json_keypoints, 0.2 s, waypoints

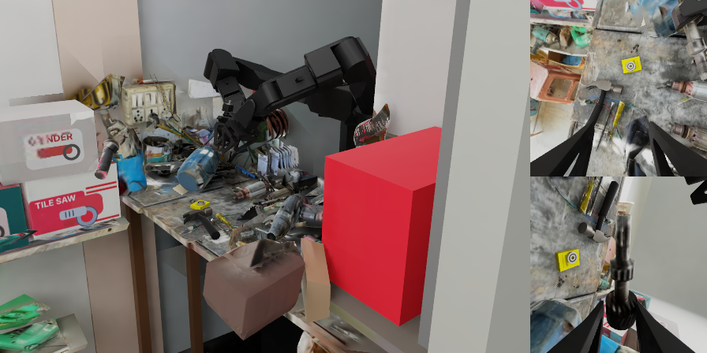R 503 -25 196, 76 42 -50, 42 27 87, 31. L 544 130 231, 30 -46 -84, -94 -27 -19, 54. Camera 1367 1558 740, -52 -78 -34, -83 55 0
{"right": {"points": [412.0, -76.0, 255.8, 492.2, -32.3, 173.9, 513.4, -18.4, 217.7]}, "left": {"points": [508.8, 185.1, 331.3, 509.2, 119.8, 224.0, 579.4, 139.8, 237.8]}}

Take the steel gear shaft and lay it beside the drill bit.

{"right": {"points": [428.5, -81.4, 249.8, 520.7, -31.4, 190.6, 526.5, -24.9, 208.6]}, "left": {"points": [502.9, 173.6, 329.2, 507.2, 104.4, 225.3, 571.3, 127.5, 235.4]}}
